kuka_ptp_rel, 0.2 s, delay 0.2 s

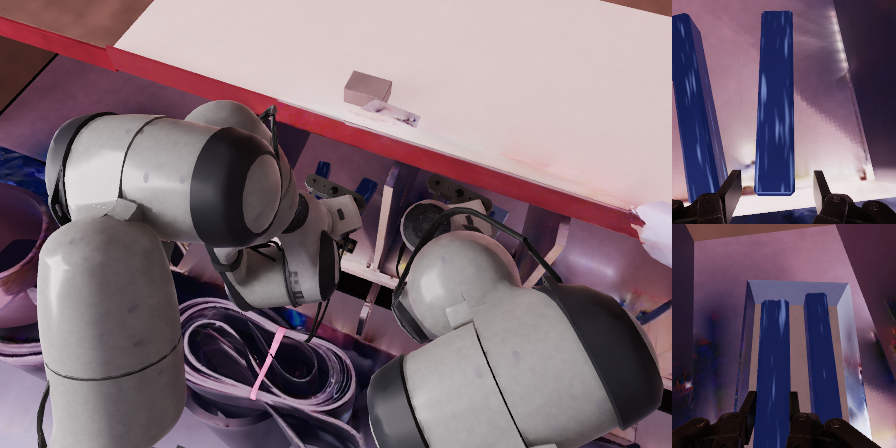R joints 60 46 -34 -119 -14 179 66, 613 19 100, 50 -13 -86, -22 -98 2, 29. L joints 17 39 -19 -139 -18 201 32, 553 242 60, 41 -7 -91, -16 -99 0, 60. Camera 43 58 1047, 48 16 -86, 33 -95 0

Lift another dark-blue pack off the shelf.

R: PTP_REL {A1 -1.97, A2 0.75, A3 1.09, A4 1.96, A5 -0.43, A6 -0.53, A7 -0.33}
R: GRIP(0.1)
L: PTP_REL {A1 -0.28, A2 1.01, A3 0.21, A4 0.91, A5 0.07, A6 0.08, A7 0.00}
L: GRIP(60.4)
